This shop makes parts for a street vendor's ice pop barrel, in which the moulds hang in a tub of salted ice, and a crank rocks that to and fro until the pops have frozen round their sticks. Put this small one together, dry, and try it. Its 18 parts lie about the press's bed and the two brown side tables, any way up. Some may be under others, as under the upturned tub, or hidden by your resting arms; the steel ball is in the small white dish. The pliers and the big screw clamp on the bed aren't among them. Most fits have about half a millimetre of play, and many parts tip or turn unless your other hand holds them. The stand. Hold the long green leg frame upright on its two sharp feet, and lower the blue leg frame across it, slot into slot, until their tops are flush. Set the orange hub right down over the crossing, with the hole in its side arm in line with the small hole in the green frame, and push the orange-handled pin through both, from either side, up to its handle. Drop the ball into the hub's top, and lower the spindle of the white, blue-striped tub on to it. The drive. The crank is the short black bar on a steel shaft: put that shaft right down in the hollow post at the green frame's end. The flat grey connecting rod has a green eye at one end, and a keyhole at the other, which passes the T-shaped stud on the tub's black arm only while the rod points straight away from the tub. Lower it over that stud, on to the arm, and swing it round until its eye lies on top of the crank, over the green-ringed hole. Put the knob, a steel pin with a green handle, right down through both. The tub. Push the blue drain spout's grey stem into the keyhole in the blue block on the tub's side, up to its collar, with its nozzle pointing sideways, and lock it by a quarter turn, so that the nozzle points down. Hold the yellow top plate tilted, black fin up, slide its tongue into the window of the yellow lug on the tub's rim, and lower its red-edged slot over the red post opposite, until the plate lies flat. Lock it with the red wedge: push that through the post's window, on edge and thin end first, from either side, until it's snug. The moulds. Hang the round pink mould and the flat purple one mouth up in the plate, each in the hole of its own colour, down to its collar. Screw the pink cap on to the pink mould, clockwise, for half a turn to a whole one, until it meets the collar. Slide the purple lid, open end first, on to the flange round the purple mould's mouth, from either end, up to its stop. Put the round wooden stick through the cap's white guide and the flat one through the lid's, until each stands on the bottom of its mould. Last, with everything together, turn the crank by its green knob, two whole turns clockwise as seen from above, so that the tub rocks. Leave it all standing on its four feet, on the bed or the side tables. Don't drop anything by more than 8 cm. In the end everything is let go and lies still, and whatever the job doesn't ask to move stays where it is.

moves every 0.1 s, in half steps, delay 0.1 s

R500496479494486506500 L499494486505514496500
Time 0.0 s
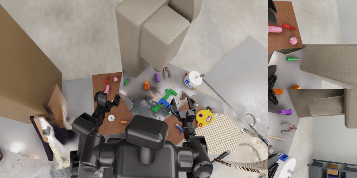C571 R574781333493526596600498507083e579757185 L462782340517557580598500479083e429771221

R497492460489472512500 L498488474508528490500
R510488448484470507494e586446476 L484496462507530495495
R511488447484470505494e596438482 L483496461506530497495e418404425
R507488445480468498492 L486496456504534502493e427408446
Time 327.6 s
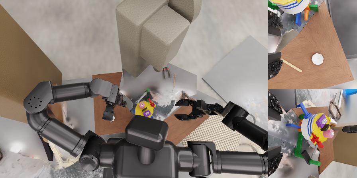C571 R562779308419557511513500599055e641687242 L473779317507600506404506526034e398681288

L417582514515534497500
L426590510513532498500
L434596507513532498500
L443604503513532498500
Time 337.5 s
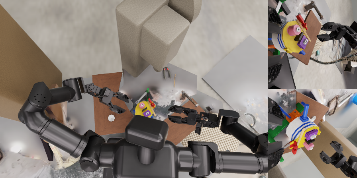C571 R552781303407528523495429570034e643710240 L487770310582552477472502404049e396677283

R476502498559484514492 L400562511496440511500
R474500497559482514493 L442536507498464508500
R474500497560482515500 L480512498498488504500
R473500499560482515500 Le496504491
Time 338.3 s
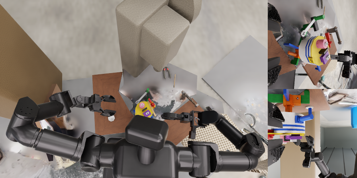C571 R543783300400499509501400501024e638730243 L472779313582558503504500400055e389677269

hold
hold
hold
hold
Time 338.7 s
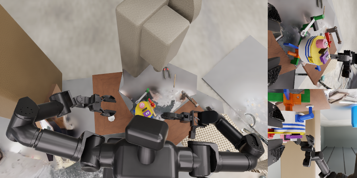C571 R542783300400498509502400500024e638732242 L472779313582558503504500400055e389677269

R481500501
R467498502498498499500
R465492501
R478494502
R481496501
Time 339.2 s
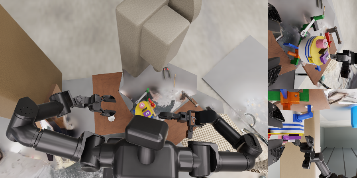C571 R538783300400499509501400502024e637734243 L472779313582558503504500400055e389677269

R480496503
R480494503
R483496502
R485496503
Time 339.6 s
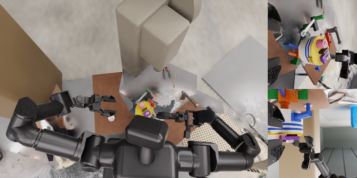C571 R534783300400499509501400502024e636736243 L472779313582558503504500400055e389677269

R485496503
R485494503
R490496501
R496496500
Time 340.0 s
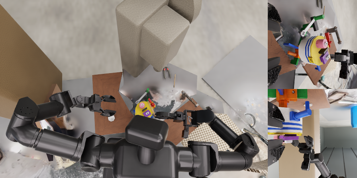C571 R532783301400499509501400502024e635737243 L472779313582558503504500400055e389677269

R497498501500498500477
R497498501500498500477
R499498502502500501484
hold
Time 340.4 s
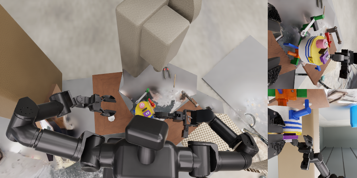C571 R531782301400499508501400501003e635738243 L472779313582558503504500400055e389677269

hold
hold
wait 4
R500462500
R500426500
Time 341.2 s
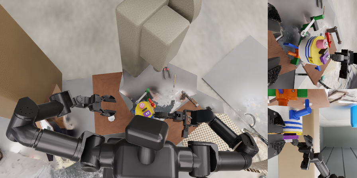C571 R531781301400499508501400501002e635736243 L472779313582558503504500400055e389677269

R496402503479498488499
R488398500458494477499
R486406501454490472499
R489446499471494482499
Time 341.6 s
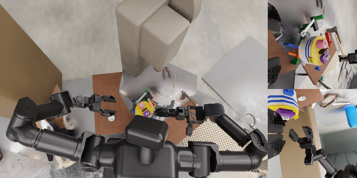C571 R530763302401511506491403523002e640724244 L472779313582558503504500400055e389677269

R488458498469494481499
R491470500472496485499
R487462502467494482499
R483464502447494471499
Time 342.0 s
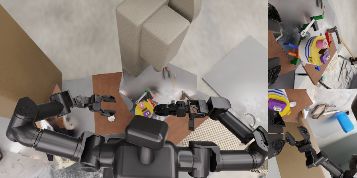C571 R528755302403524498477413544002e641720247 L472779313582558503504500400055e389677269

R477458501442492468499
R475466500443492466499
R475476500442492468499
R477480501442492468499
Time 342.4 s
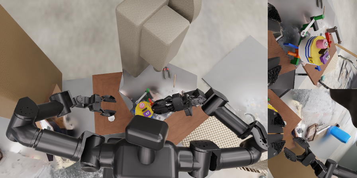C571 R524749302412542479458448574002e638722254 L472779313582558503504500400055e389677269

R477488504440492467499e453544590
R481490506442492468499e444536597
R486506508460496478499
R492526507475498487499
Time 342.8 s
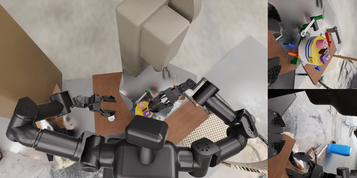C571 R520747302424547455446492584002e630730270 L472779313582558503504500400055e389677269

R496522503486500492499
R497508501
hold
hold
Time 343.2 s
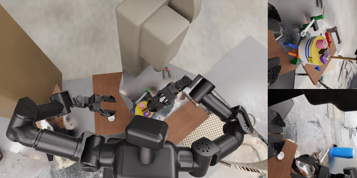C571 R520751302426546451446502584003e628731274 L472779313582558503504500400055e389677269

hold
R501500498502498501499
R502502496503498499499
R503504495503498499499
R503504495503498499499
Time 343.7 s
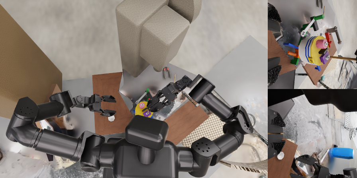C571 R520751302426547451445501584003e628731274 L472779313582558503504500400055e389677269

R502506496
R500508496
R500508496
R502508496
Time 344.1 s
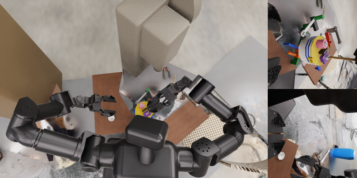C571 R520752302427547451445500583003e628731274 L472779313582558503504500400055e389677269

R501508498
R501510498
R500512500
R500516500
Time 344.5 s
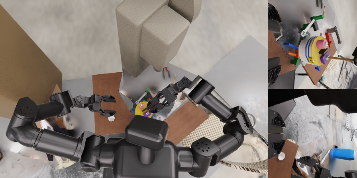C571 R520753301427548451444500583003e628732273 L472779313582558503504500400055e389677269

R500518500
R500516500
R500510500
R500512500
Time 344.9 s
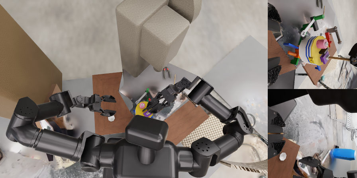C571 R520755301427548451444500583003e628733273 L472779313582558503504500400055e389677269

R500516500
R500512500
R500512500
R500514500
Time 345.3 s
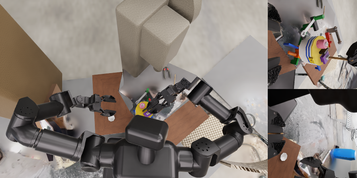C571 R520757301427548451444500583003e628733272 L472779313582558503504500400055e389677269

R498512499
R498512499
R500514500
R500512500
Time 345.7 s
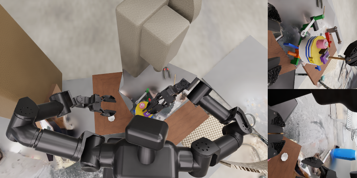C571 R520760301427548451444500583003e627734272 L472779313582558503504500400055e389677269

R500512500
R498514499
R498512499
R501512498
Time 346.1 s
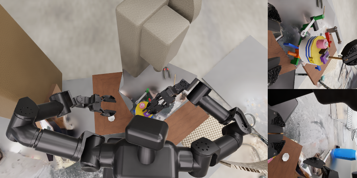C571 R520762301427548451444500583003e627735272 L472779313582558503504500400055e389677269

R500514500
R500512500
R500512500
R500514500
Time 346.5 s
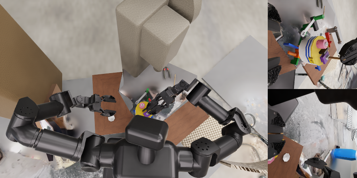C571 R520764301427548451444500583003e627736271 L472779313582558503504500400055e389677269

R498512499
R498512499
R501514498
R501512498
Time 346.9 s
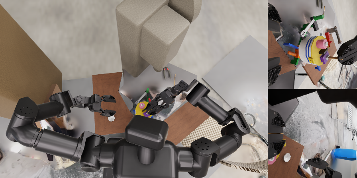C571 R520766301427548451444500583003e627736271 L472779313582558503504500400055e389677269

R500512500
R500514500
R500512500
R500512500
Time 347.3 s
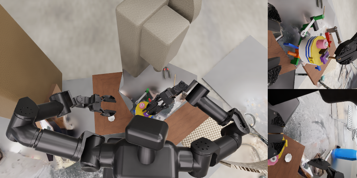C571 R520768301427548451444500583003e627737271 L472779313582558503504500400055e389677269

R498514499
R499512497
R501510498
R500512500
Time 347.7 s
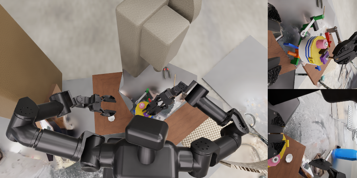C571 R520770301427548451444500583003e626738270 L472779313582558503504500400055e389677269

R500510500
R498504499
hold
hold
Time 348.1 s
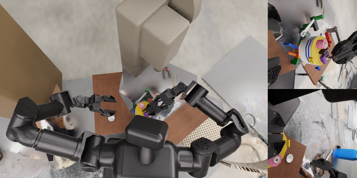C571 R520771301427548451444500583003e626738270 L472779313582558503504500400055e389677269

R500502500500500500517
R500502500500500500517
R501502498500500500514
R501500498500498500507
hold
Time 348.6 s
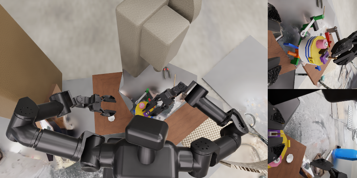C571 R520771301427548451444501583017e626738270 L472779313582558503504500400055e389677269

hold
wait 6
R524484518
R551468535
R570474530520490488500
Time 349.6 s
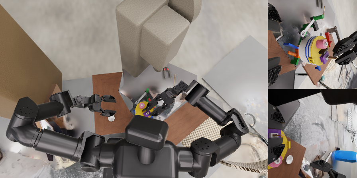C571 R523769302428547449443501582018e626737271 L472779313582558503504500400055e389677269

R574490511538476477500
R578500520547464473500
R584510542549462470500
R583524569545468472505
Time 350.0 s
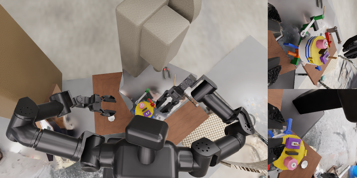C571 R539769307447571453428492568018e629731272 L472779313582558503504500400055e389677269

R578532582540470476505
R574544591535474478505e482482538
R567550594529476480500e480480541
R563558594527478480500
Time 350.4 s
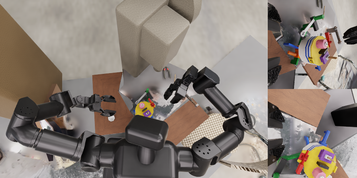C571 R555776324471590468413489548023e626728279 L472779313582558503504500400055e389677269

R556564593526480482500
R551570590525482484500
R546572587522482485500e463492542
R541578584521484486500e460488544
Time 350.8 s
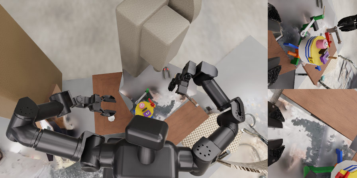C571 R566790343487598483405493531024e619729287 L472779313582558503504500400055e389677269

R542582585519486486500
R536588579518486487500
R531588576517486489500
R518550542508494493500
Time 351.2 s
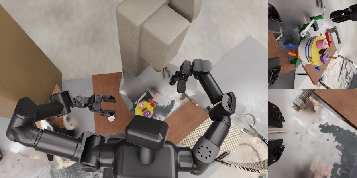C571 R574808361499600498402499518024e609729295 L472779313582558503504500400055e389677269

R503512511
hold
hold
hold
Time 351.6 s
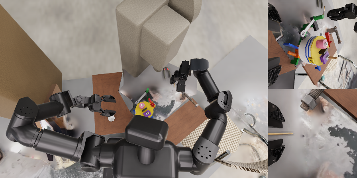C571 R576812364501600500402501517024e605730298 L472779313582558503504500400055e389677269

R500516500500498500494
R501530498500498500494
R500534496499498502495
R499524493
R499520493
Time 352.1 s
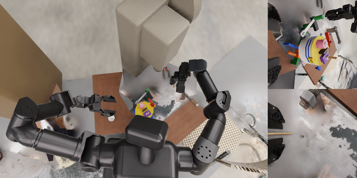C571 R576816364501600500401500516019e604730298 L472779313582558503504500400055e389677269

R500520496500498500500
R500520496
R498516495
R497516496
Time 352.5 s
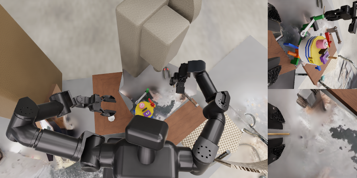C571 R576819364501600501401500515019e603731298 L472779313582558503504500400055e389677269

R497518496
R498518495
R500512496
R499506497
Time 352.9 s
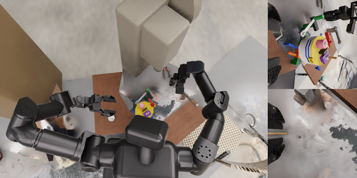C571 R576822364501600501401500515019e602732298 L472779313582558503504500400055e389677269

hold
hold
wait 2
R501504498
R501504498
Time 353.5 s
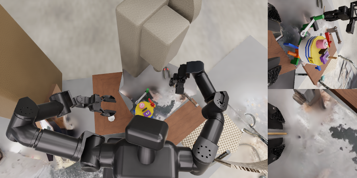C571 R576822364500600501401500515019e602732298 L472779313582558503504500400055e389677269

R499504497
R498504499
R500504500
R500504500
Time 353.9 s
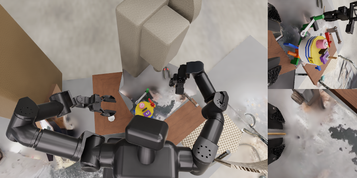C571 R576823363500600500401500515019e602732298 L472779313582558503504500400055e389677269

R502502501500500500495
R500500500500500500495
hold
hold
